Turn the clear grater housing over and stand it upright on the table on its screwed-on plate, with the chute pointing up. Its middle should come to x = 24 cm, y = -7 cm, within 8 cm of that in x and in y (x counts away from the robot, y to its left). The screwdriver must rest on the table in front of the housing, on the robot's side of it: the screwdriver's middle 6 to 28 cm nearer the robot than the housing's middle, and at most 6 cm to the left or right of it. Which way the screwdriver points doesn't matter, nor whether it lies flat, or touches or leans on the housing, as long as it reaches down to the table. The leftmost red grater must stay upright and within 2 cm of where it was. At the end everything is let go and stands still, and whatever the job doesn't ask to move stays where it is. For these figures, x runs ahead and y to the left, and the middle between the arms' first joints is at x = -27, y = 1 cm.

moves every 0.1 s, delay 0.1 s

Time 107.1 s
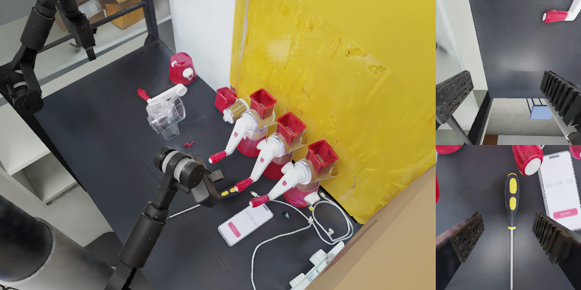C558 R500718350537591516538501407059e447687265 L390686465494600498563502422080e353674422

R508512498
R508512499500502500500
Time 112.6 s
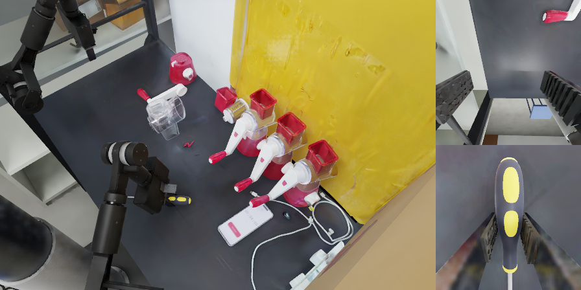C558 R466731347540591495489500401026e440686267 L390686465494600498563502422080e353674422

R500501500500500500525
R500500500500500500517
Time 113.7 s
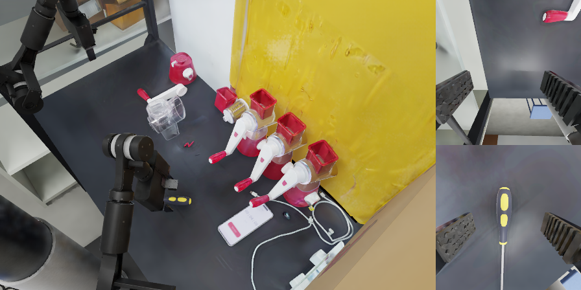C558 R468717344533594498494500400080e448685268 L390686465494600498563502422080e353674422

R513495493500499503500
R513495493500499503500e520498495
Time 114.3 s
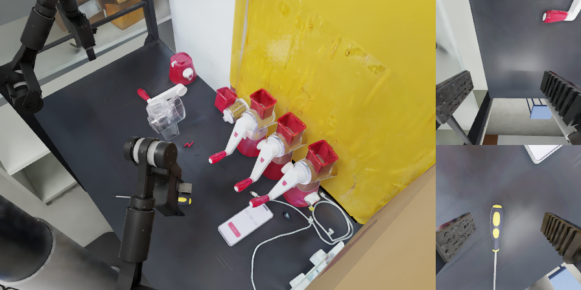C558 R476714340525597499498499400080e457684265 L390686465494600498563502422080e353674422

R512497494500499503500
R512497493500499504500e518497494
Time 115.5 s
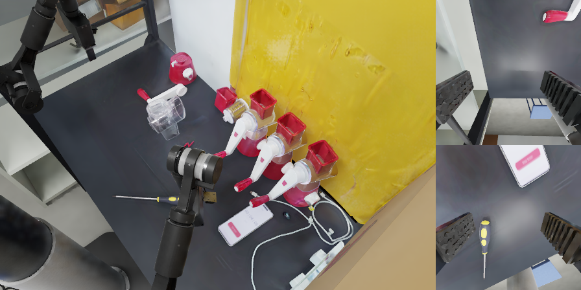C558 R489710331511599500505500400080e474682258 L390686465494600498563502422080e353674422

R512498493500499502500
R510498494500499503500
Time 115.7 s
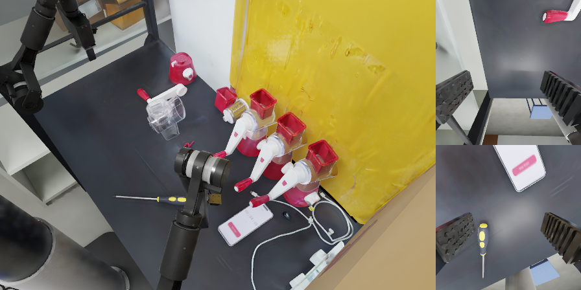C558 R492710330509600500506500400080e476681256 L390686465494600498563502422080e353674422

R510498495e515495494
R509498495500499502500e515494493
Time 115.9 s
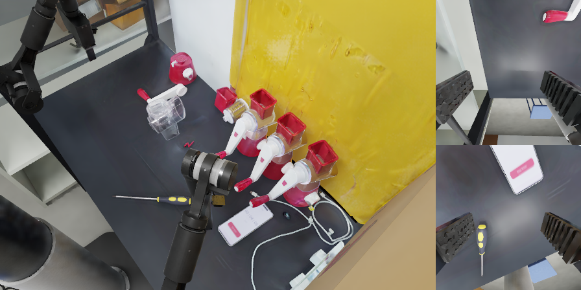C558 R494709329507600501506500400080e478680255 L390686465494600498563502422080e353674422

R509498495
R507498496500499501500
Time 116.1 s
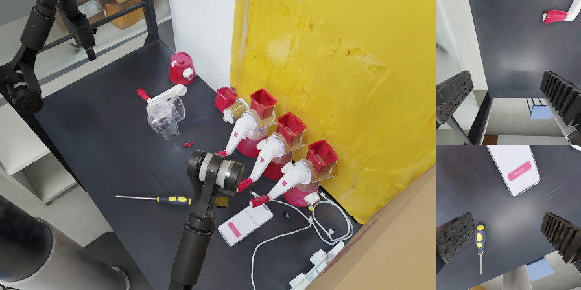C558 R495709327506600500508500400080e481680254 L390686465494600498563502422080e353674422

R506498496
R506498497500500501500
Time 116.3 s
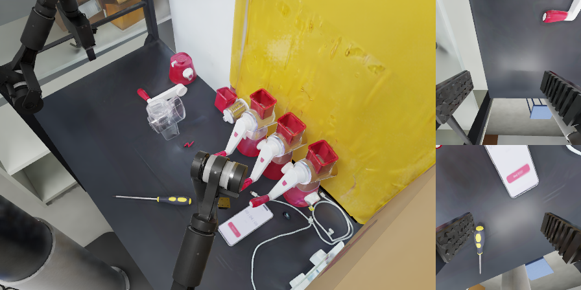C558 R496709327505600501508500400080e481679253 L390686465494600498563502422080e353674422

R505498497500500502500e511495496
R504498498e512494496
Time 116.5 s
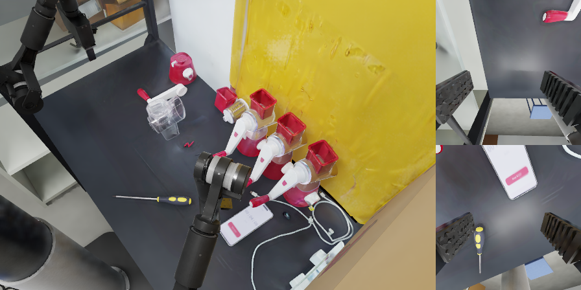C558 R497709326504600501508500400080e482679253 L390686465494600498563502422080e353674422

R506499497
R504499498499499500500
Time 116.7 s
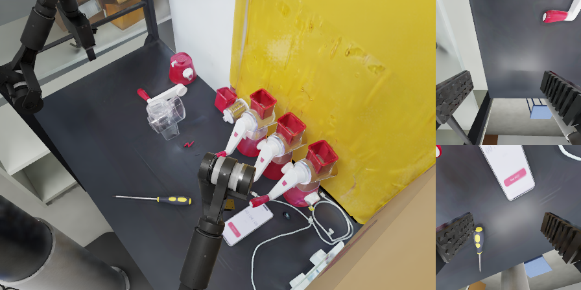C558 R498708326503600500508500400080e485678252 L390686465494600498563502422080e353674422

R503499498
R503499499500499501500
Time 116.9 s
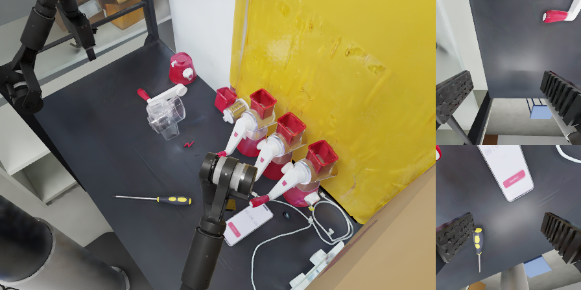C558 R499708326503600500508500400080e485678252 L390686465494600498563502422080e353674422

R503499498
R503499498e509496495
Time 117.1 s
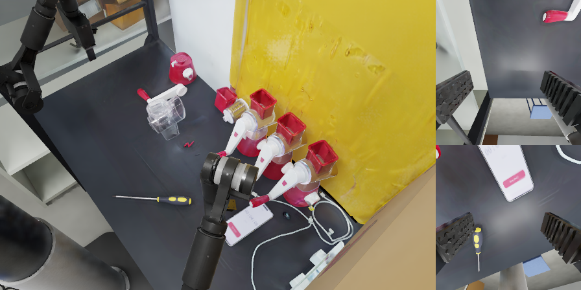C558 R499708325502600500510500400080e486677251 L390686465494600498563502422080e353674422

R503499499e510495495
R504499498
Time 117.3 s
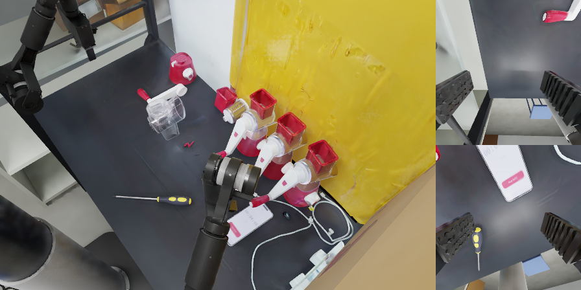C558 R500708325502600500510500400080e487677251 L390686465494600498563502422080e353674422

R502499499500500501500
R502499499
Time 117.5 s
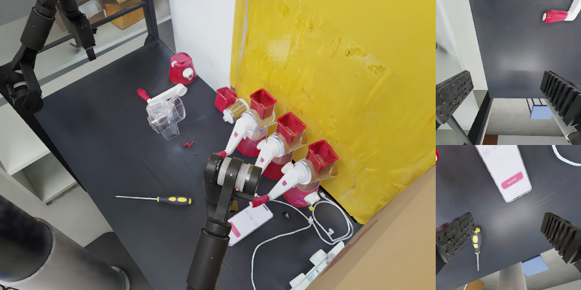C558 R500708324501600500510499400080e488676250 L390686465494600498563502422080e353674422

R503499499
R503499498
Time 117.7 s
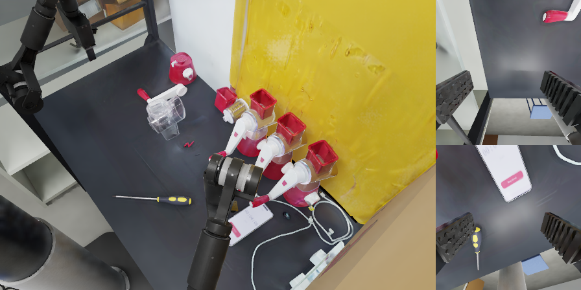C558 R500708324501600500510500400080e488676250 L390686465494600498563502422080e353674422

R503499498500499501500e509495495
R503499499e510494495
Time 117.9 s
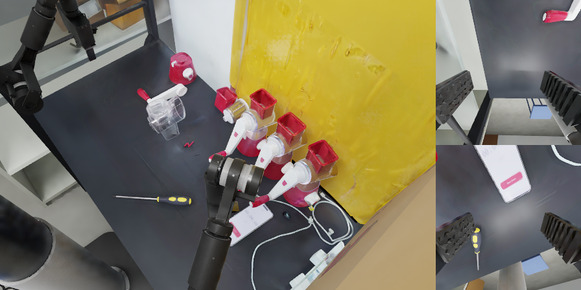C558 R500708324500600500510500401080e489676250 L390686465494600498563502422080e353674422

R506498498
R503499499
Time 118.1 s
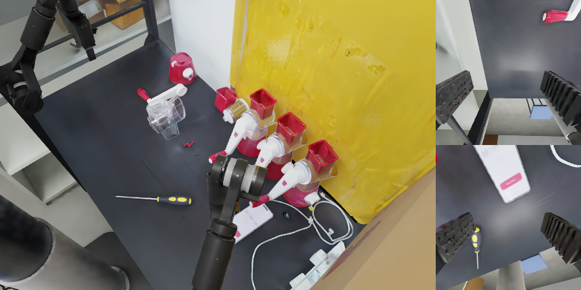C558 R501707324499600500511500401080e491675249 L390686465494600498563502422080e353674422

hold
hold
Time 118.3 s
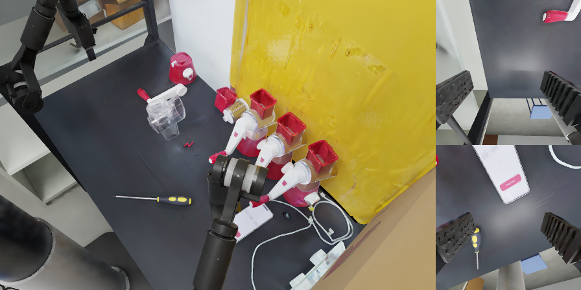C558 R502707323500600500510500401080e491674249 L390686465494600498563502422080e353674422

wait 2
R500499502e495503503
R501497506502499499500e482510511
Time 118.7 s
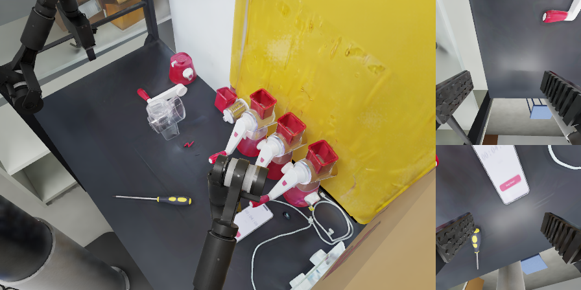C558 R502707324500600500511500401080e491675249 L390686465494600498563502422080e353674422

R500497509503498498500e466517520
R497499506e455519526
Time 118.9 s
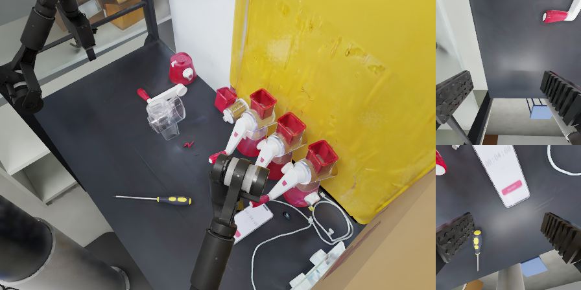C558 R504706325502600501512501401080e487677251 L390686465494600498563502422080e353674422

R494502501500501502500e452517527
R493504495499503504500e457513524
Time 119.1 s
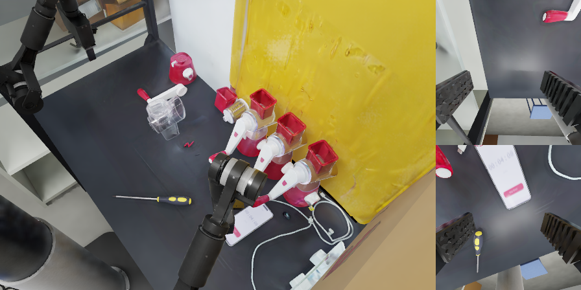C558 R504706325503600501513501401080e478680256 L390686465494600498563502422080e353674422

R493504495499502503500e470508515
R494502499e487503506
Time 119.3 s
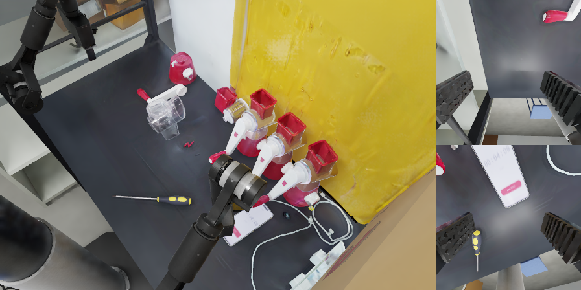C558 R503707324501600500511500401080e470683261 L390686465494600498563502422080e353674422

R497500501
hold
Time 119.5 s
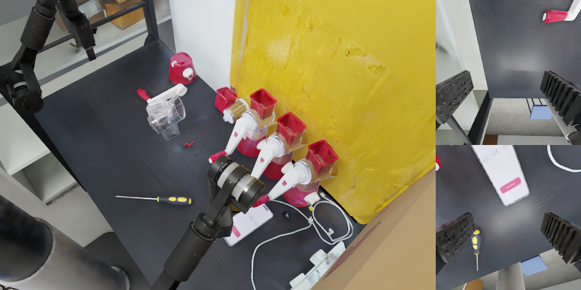C558 R503707324501600500511500401080e468683262 L390686465494600498563502422080e353674422

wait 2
L502502500500501499500e499501499
L506508498499505498500e496504497
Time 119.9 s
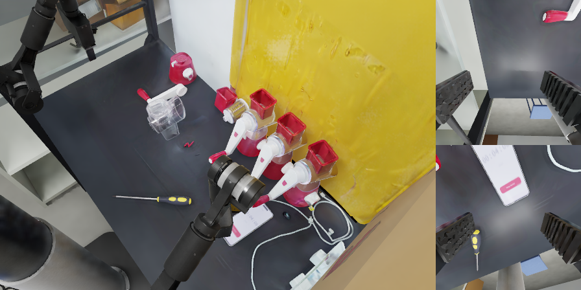C558 R503707324501600500511500401080e468683262 L390686465495600498563502422080e353674422

L510517494498510496500e492508494
L515525490497515493500e487512491
